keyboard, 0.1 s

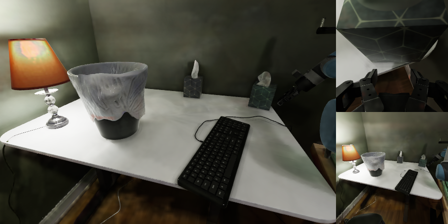R 628 340 817, -48 83 27, 57 6 82, 58. Camera 389, 0 44 90, 100 0 0

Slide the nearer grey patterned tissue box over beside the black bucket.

-
